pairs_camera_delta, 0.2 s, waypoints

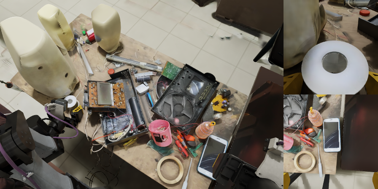R 238 181 420, 20 1 98, 88 44 -18, 93. L -306 48 797, 26 -69 68, 96 24 -12, 70. Camera 757, 0 -43 -90

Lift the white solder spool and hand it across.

L: grip=-22
